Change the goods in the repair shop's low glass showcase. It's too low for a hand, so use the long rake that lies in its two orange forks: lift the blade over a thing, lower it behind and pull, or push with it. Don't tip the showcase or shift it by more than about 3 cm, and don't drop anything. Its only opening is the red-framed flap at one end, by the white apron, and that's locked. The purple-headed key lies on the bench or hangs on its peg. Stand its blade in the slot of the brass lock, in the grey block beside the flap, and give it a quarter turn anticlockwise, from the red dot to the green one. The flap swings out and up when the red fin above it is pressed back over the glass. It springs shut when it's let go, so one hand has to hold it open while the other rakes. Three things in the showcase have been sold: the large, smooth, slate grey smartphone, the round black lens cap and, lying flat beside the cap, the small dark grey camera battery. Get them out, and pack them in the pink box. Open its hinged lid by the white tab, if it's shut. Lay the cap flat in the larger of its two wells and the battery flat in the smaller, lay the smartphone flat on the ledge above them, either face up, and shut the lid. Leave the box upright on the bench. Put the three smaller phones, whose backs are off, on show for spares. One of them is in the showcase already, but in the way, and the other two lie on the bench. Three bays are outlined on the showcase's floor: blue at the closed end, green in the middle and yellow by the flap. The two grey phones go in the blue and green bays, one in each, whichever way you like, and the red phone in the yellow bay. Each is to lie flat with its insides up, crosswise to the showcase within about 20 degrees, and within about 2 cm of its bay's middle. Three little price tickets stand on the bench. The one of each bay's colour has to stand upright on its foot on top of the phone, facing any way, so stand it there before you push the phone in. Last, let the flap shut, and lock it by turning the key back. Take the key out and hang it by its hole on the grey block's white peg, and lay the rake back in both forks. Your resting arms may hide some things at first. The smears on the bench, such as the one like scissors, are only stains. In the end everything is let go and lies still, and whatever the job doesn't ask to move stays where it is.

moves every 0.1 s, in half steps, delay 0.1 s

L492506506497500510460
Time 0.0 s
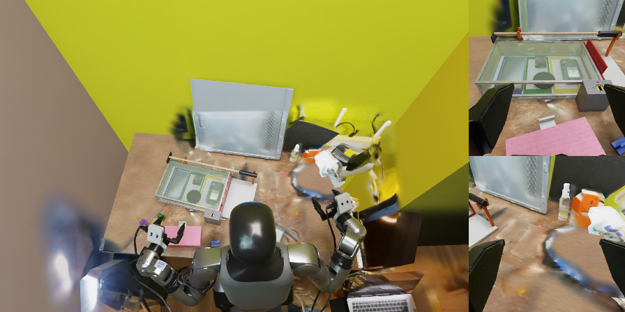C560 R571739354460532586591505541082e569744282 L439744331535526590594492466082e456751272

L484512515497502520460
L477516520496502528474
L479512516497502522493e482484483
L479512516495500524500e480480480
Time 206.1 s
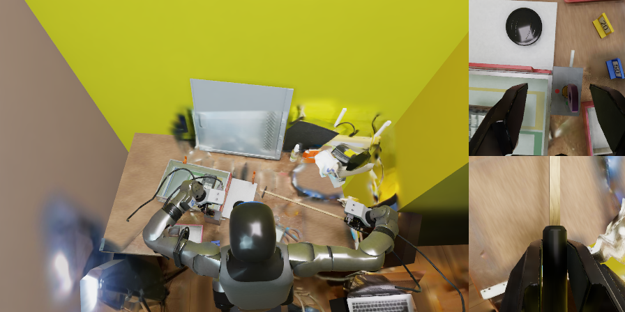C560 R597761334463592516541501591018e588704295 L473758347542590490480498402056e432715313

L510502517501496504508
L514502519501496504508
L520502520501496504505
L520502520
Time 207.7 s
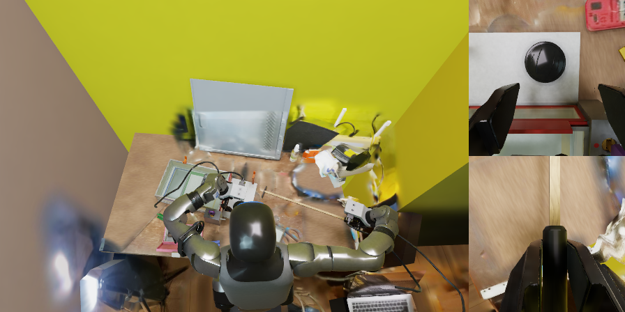C560 R597761334463592516541501591018e588704295 L490764354536592486474495403072e444720328

L502512516503496500508
L499514516503496500508
L500518513504496499505
L498518511
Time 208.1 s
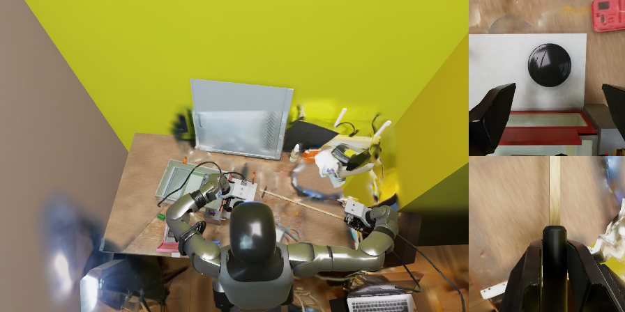C560 R597761334463592516541501591018e588704295 L492766355536592486474495403079e446721329

L500516510
L500514510
L498514511
L498512511
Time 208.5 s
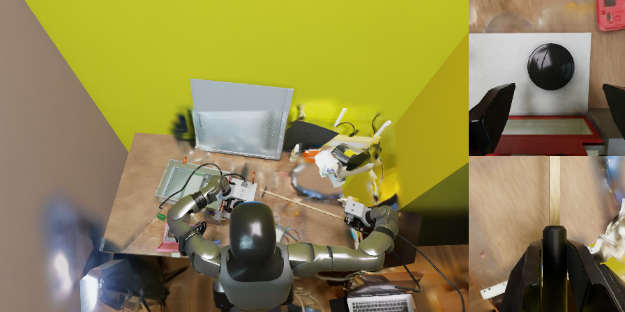C560 R597761334463592516541501591018e588704295 L492770355536592487474496403080e446723329

L498510511
L497510510
L497510510
L499510508
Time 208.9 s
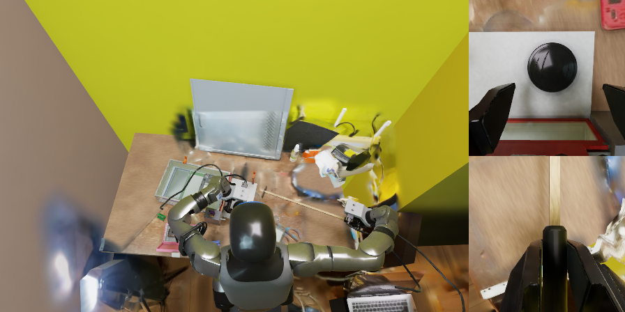C560 R597761334463592516541501591018e588704295 L492772355536592487475496403080e447724329

L498510511
L497510510
L497508510
L499508508501498502500
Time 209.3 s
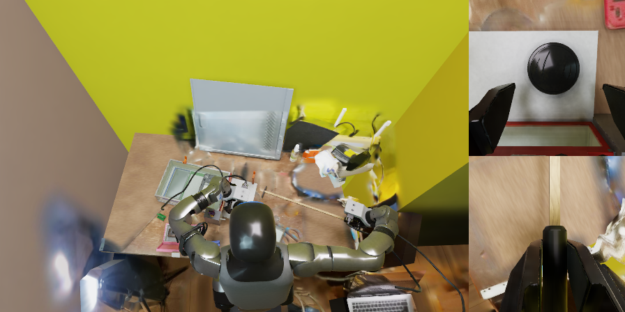C560 R597761334463592516541501591018e588704295 L492773355536592487475496403080e447725329

L500510510
L497510510
L496506511
L497504510
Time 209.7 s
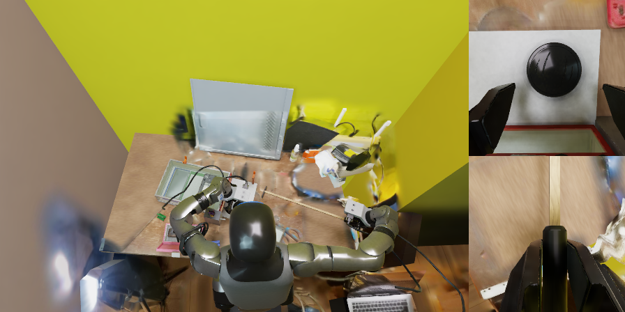C560 R597761334463592516541501591018e588704295 L493775355535593486474496404080e448726329

L497502510
L496500508
L496500508
L498500507
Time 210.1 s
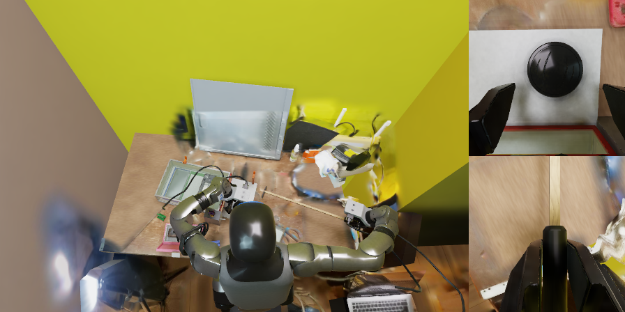C560 R597761334463592516541501591018e588704295 L493775356535593486474496404080e448726329

L498500507
L498500507
L498500507
L498500507
L498498507
L498498507
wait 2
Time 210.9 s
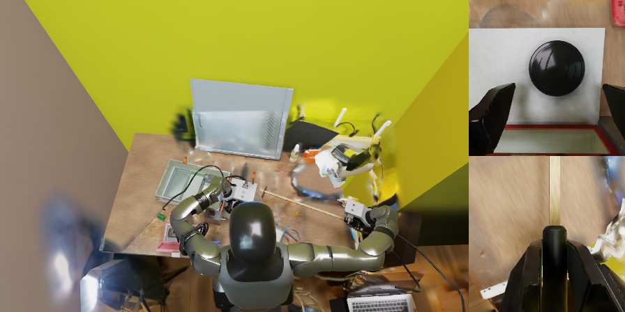C560 R597761334463592516541501591018e588704295 L493776356535593487475496403080e448726329

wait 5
L502502499
L503506498
L503508498
L506510498
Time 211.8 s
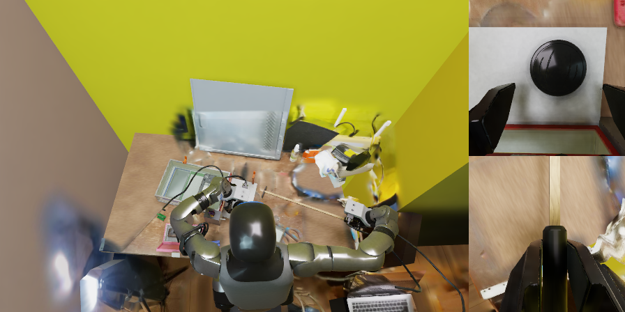C560 R597761334463592516541501591018e588704295 L493776356536593488475496403080e448726329

L503508498
L503510498
L502510496
L503512498
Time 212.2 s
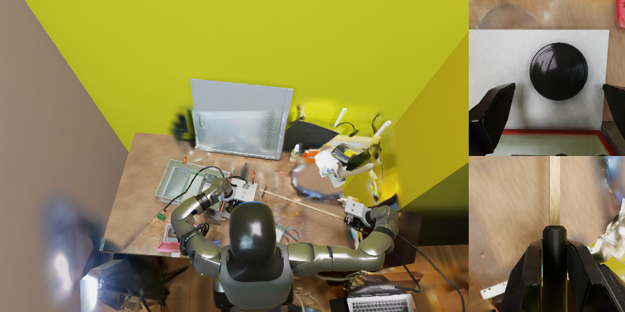C560 R597761334463592516541501591018e588704295 L494777356536592488476497403080e449727329

L505512496
L503510498
L502510496
L502510496
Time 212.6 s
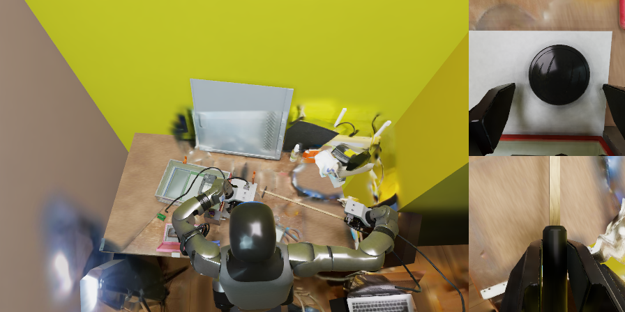C560 R597761334463592516541501591018e588704295 L494779356536592488476497403080e450728329

L504510495
L505510496
L503510498
L500510497
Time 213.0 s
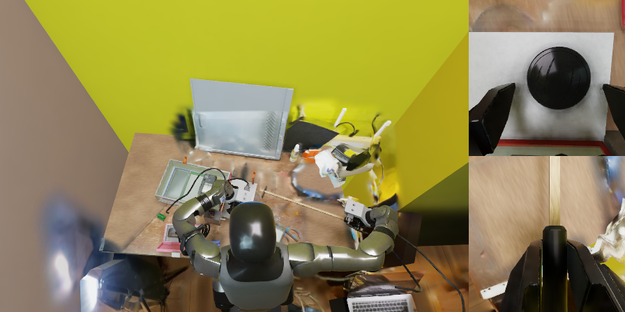C560 R597761334463592516541501591018e588704295 L495780356536592488476497403080e450729329

L500512497
L502510496
L500512497
L500512497
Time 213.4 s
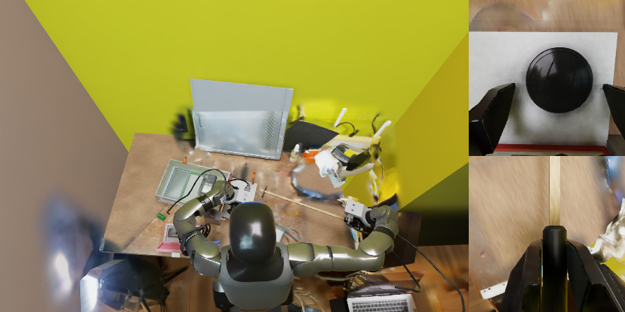C560 R597761334463592516541501591018e588704295 L495781356536593488476497403080e450729329

L500510497
L500510497
L500510497
L500510497
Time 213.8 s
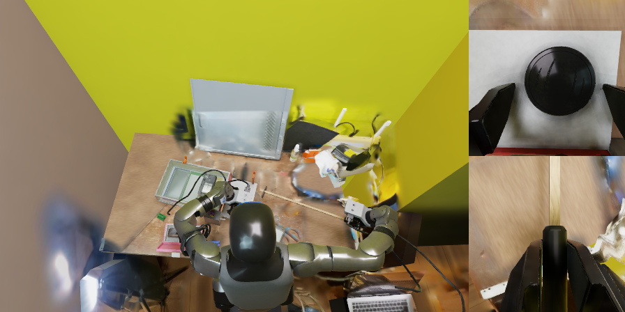C560 R597761334463592516541501591018e588704295 L495783356536593488476497403080e451730329

L499510498
L498512497
L498514497
L500500500500500500500
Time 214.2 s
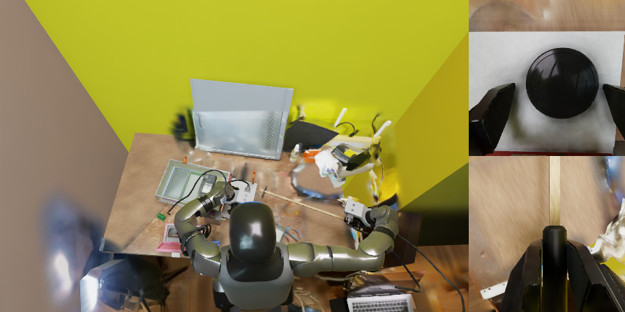C560 R597761334463592516541501591018e588704295 L495783356537592488475498403080e451730329

L500500500
hold
hold
L499502498500500500460
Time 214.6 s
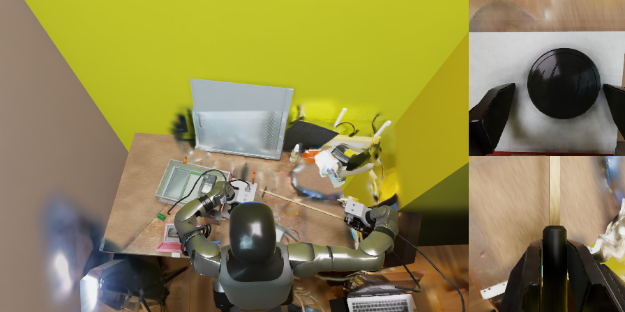C560 R597761334463592516541501591018e588704295 L496783356537592489475498403080e451730329

L499502498500500500460
L499502498500500500460
L499502498500500500460
L499502498500500500460
